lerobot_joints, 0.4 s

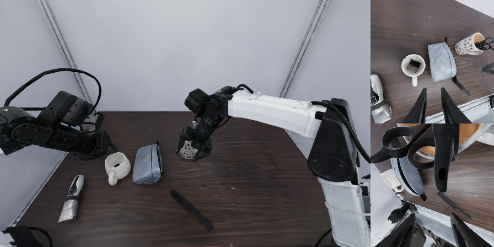R joints 46 123 113 -62 -25 59, 281 1 139, -13 48 -87, -17 -87 -46, 61. L joints -31 66 58 -49 -1 -37, 255 247 188, 48 -28 -83, 2 -94 33, 23. Camera -87 6 578, 78 0 -63, 0 -100 0
{"right_j1.pos": 46.4, "right_j2.pos": 123.4, "right_j3.pos": 112.8, "right_j4.pos": -62.4, "right_j5.pos": -25.1, "right_j6.pos": 58.5, "right_grip.pos": 68, "left_j1.pos": -31.5, "left_j2.pos": 65.9, "left_j3.pos": 58.3, "left_j4.pos": -48.6, "left_j5.pos": -0.7, "left_j6.pos": -37.2, "left_grip.pos": 26}

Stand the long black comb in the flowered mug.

{"right_j1.pos": 54.4, "right_j2.pos": 120.0, "right_j3.pos": 108.2, "right_j4.pos": -58.4, "right_j5.pos": -10.9, "right_j6.pos": 43.4, "right_grip.pos": 62, "left_j1.pos": -31.5, "left_j2.pos": 65.9, "left_j3.pos": 58.3, "left_j4.pos": -48.6, "left_j5.pos": -0.7, "left_j6.pos": -37.2, "left_grip.pos": 25}
